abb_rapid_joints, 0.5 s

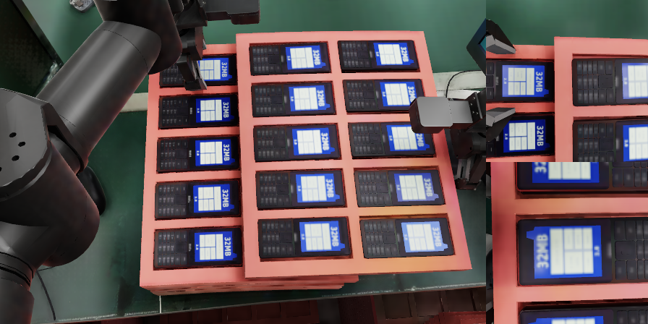R joints -38 -61 58 -99 6 32 68, 424 -327 139, 1 17 -99, 100 -4 0, 107. L joints -72 2 -82 -29 0 21 -71, 598 71 178, -1 -17 -98, -100 4 0, 72. Camera 159 27 914, 34 -2 -94, -7 -100 0
T_ROB_R: MoveAbsJ [-37.8,-61.0,58.0,-98.6,5.8,31.6,68.2], vmax, fine, tool0;
T_ROB_R: g_MoveTo 106.6;
T_ROB_L: MoveAbsJ [-72.1,2.1,-82.1,-29.0,0.2,21.1,-70.5], vmax, fine, tool0;
T_ROB_L: g_MoveTo 71.9;

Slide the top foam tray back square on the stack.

T_ROB_L: MoveAbsJ [-73.1,23.9,-81.4,-66.8,0.7,37.3,-74.3], vmax, fine, tool0;
T_ROB_L: g_MoveTo 97.3;
